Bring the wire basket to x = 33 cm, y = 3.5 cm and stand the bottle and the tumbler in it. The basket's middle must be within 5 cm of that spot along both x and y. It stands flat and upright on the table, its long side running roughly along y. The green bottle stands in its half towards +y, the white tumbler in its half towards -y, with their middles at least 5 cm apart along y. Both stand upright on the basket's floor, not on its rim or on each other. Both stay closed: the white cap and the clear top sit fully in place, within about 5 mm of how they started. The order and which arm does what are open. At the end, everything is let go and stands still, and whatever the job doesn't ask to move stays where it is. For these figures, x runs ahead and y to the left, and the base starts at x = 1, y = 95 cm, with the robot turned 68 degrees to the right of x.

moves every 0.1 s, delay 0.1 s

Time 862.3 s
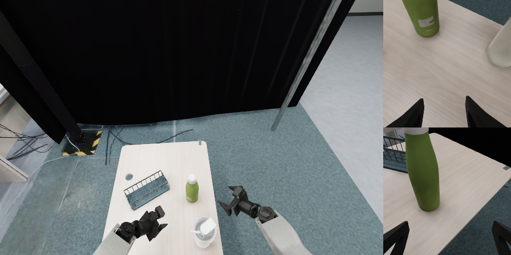C549 R537730342429539558563498578089e589653218 L466740316555573540560499420045e418645202 E500549

R475517500502489505500 L477495524497501505500
R473517501501489505500 L477495524497501505500
R476513505501492503500 L477494524498501505500
R479510508501495502500 L476494525498501504500
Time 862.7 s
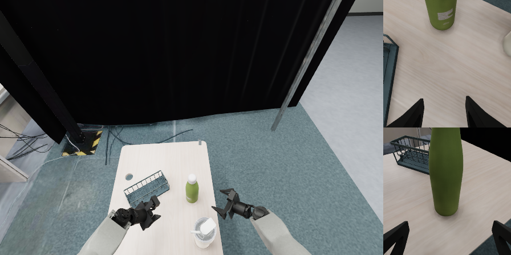C549 R527740340417533545548501588089e583652231 L457738326550579536558499419045e415644211 E500549

R484504508 L476495524498501504500
R487501508 L476495524498500504500
R491501505 L477495524498500504500
R492504503 L477496524498501504500
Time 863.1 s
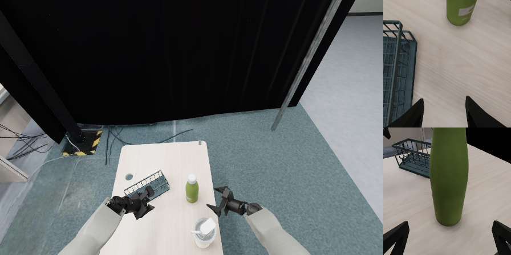C549 R522740343416531544547500588089e578651238 L448736334547582533558499418045e413643220 E500549

R492504503 L478496525498501504500
R491501505 L479496524498500504500
R493499506 L485497517499500503500
R496499504 L488499513499501502500
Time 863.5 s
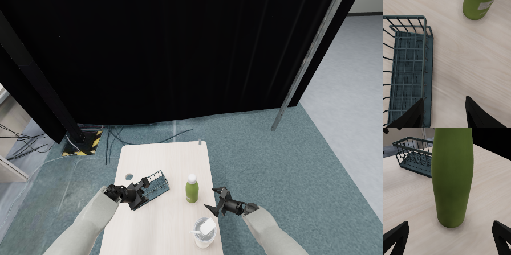C549 R520741344416531544546501589089e576651240 L441735343544584531557500418045e412641228 E500549

R498500501 L489501510499501502500
L490502508
L494500507500500502500
L496500507
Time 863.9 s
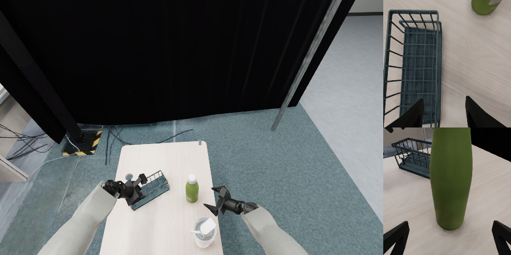C549 R520741344416531544546501589089e576651241 L438736345542586529557500418045e412640232 E500549

L496500505
L496502504
L497503504499501501500
L498503503
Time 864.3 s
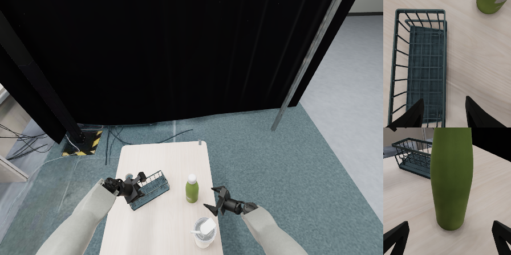C549 R519741344416531544546501589089e575651241 L436736347541587529557500418045e412640234 E500549

L499502505
L500505505
L500504503
L501502501
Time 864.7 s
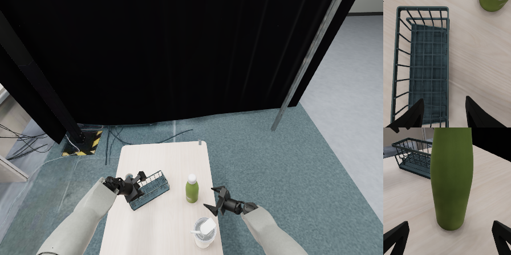C549 R519741344416531544546501589089e575651241 L435737349541587528557500418045e414640237 E500549

hold
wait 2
R494502504 L503505501
R487504508 L506511502
R478504514 L510516503
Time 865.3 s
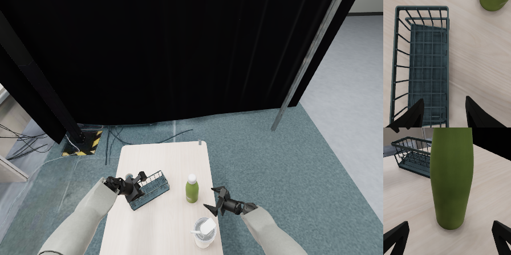C549 R518743344416532544547501588089e573650244 L436739349541587528556500417045e416640239 E500549

R474502518 L512519504499501500500
R474502518 L511520505
R476502517 L509519507
R478504514 L508515507
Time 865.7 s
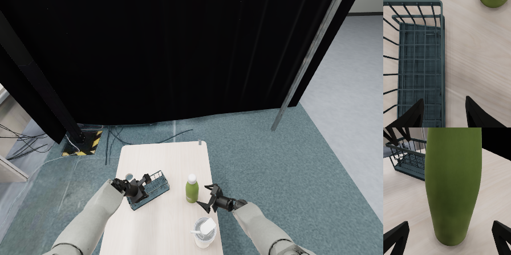C549 R510745349416531544547501589089e565646254 L440746350541587526555499417045e421641243 E500549

R478504514 L506513505
R480502514e480494525 L504509503
R484503513e487502515 L502510502
R489507504 L500510500
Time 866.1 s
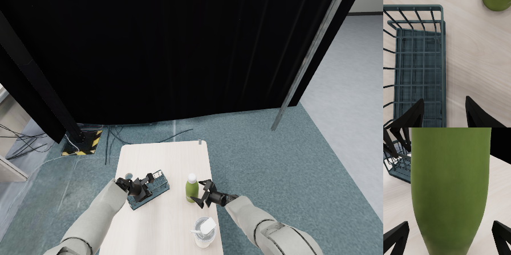C548 R501741354416531544546500589089e554637266 L441746352542587527555499416045e422639247 E500549

R492506504 L500509500
R494506503 L501508500
R495505504 L501508501
R495505503 L501509501
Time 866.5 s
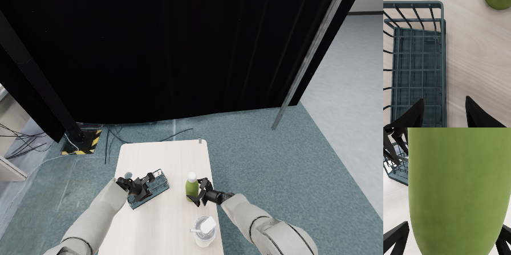C549 R496739353416530545547500588089e549635265 L441745351542587526554499416045e421639245 E500549

R495505503 L501509500
R497504503499500500460 L501505501500500500460
R497502502499500500460 L500503500500500500460
R499500502499500500460e502503498 L499502500500500501470
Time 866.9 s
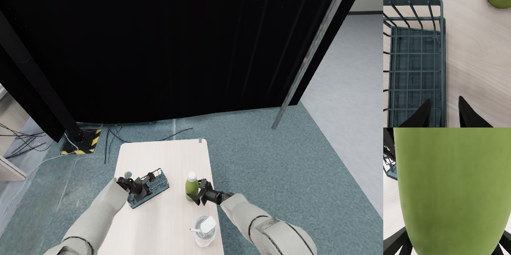C547 R499738365416531545548500588072e553634277 L445744363542587526554499416020e425638257 E500549

R500500502500500500460e503504496 L499502500500500501490
R500500501500500500460 L499503499
R500500500500500501460 L499502499
R501502499
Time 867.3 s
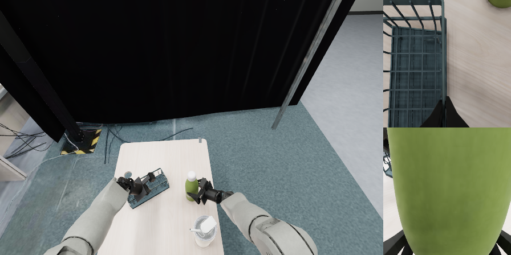C547 R499738366417532545547500588071e553634276 L445744363542587526554500416003e425638257 E500549

R500496500 L499493499
R499492499 L500484499
R505479500e538532449 L505477502501496499497
R513476495e543528451 L508475504501491499497
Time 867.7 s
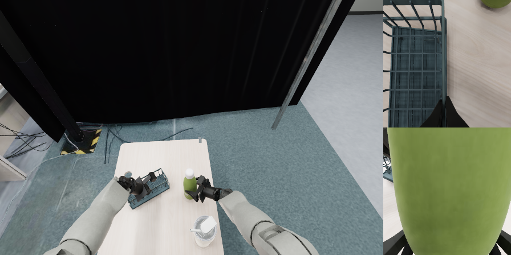C547 R497735367416532544547501588071e557638270 L447741362540588525554499416003e423639254 E500549

R529480497e542520462 L518478506501486499497
R537481502e536513473 L527481505502484499497
R538488505 L535486504502483498497
R536491507 L540489502501483497497
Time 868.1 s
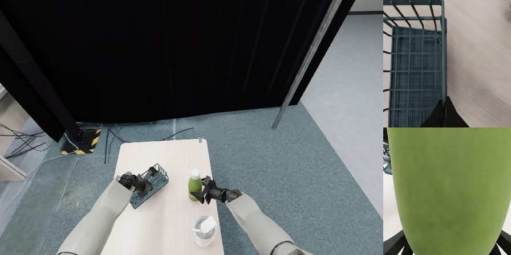C547 R506730364416533543546502589071e570645256 L450733364532589533571501430003e424641247 E500549

R536496506 L540493502500483497497
R533498503 L538493504501484498497
R529498504 L537493506502486498497
R527499505 L538494506502487497497
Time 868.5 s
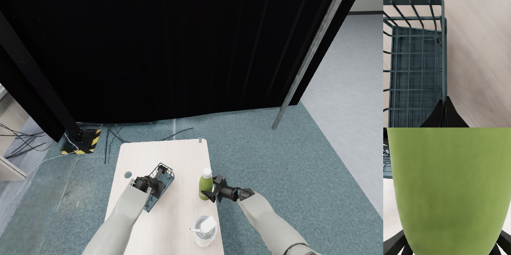C547 R519729364416533543546502589071e577645255 L464731364522589541587501451003e439647241 E500549

R520499505 L538497505501487497497
R515498505 L537499505501486498497
R511496506 L538500506501486498497
R511495507 L539502506501485498497
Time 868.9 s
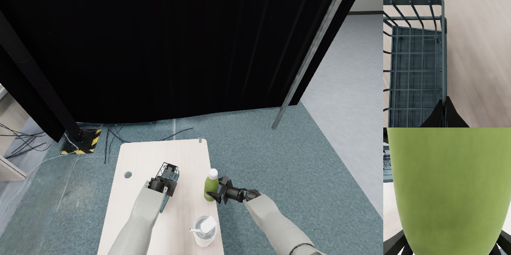C547 R525731364416534543547502588071e579645255 L476732366513588545595502468003e456649239 E500549

R511496507 L538505505501484497497
R511496507 L537508504501483497497
R508495508 L536511504501483498497
R506494508 L533511505501484498497
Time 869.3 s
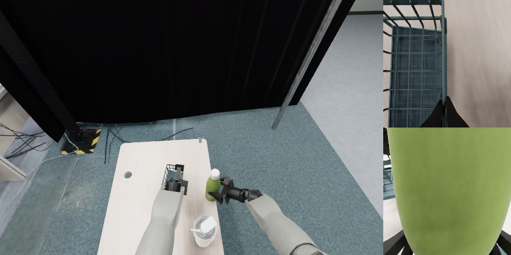C547 R527731363416533543546503589071e580645255 L486735366504588547599502489003e473649240 E500549

R504494507 L525504507502489497497e518496509
R503494507 L518503509503493498497e503499510
R502494507 L504506509503495500497
R503494507 L493507507501494502497
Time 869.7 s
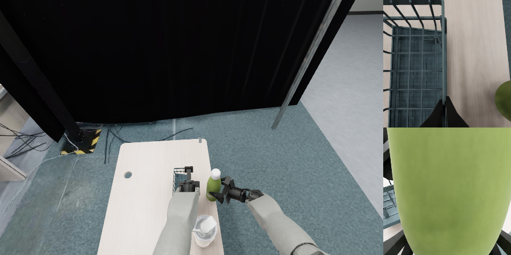C547 R528731364416533543547503588071e580645256 L496740367499588547600499504003e483647243 E500549

R502495506 L500505506501497500497
R501497504 L504503507e489502508
L504499507e485503506
L496500507
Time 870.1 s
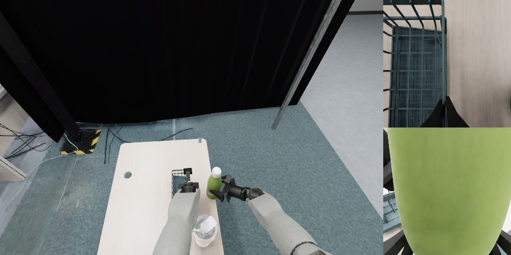C547 R528729365416532544547502588071e580645256 L500743366500588547600498505003e482646245 E500549

L487504507502498502497
L493503506
L498503505e490502506
L499505503e488502506
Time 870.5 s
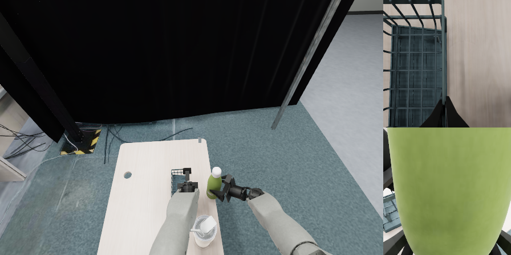C547 R528729365416532544547502588071e580645256 L496744368496588548600500507003e479646247 E500549

L496504504
L493502503
L495502501
L497502501
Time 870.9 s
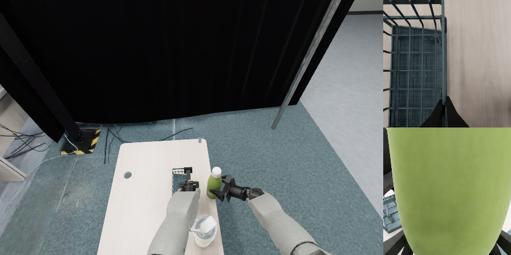C547 R528729365416532544547501588071e580645256 L497744369497587549600500505003e477646248 E500549

L497502501
L497502500
L497502500
L498502500
L498501500
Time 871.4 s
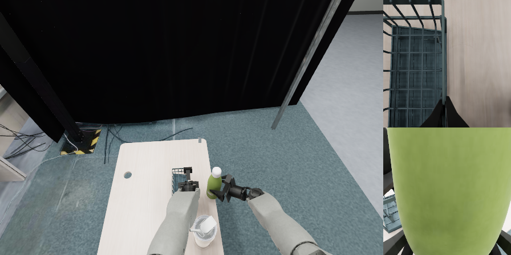C547 R528729365416532544547501588071e580645256 L496744369497587549600500506003e477646248 E500549

hold
hold
hold
hold
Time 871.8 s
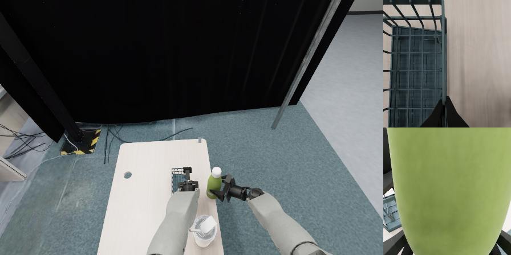C547 R528729365416532544547501588071e580645256 L496744369497587549600500506003e477646248 E500549

hold
L501501500500500500527
L500501500500500500527
L501501500500500500520
hold
L502501500
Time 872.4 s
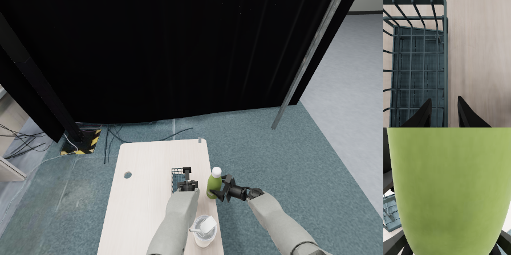C547 R528729365416532544547501588071e580645256 L495744369497587549600500507028e477646248 E500549

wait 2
L501491500
L501482500
L498478498501501499505
L495479495502502500505
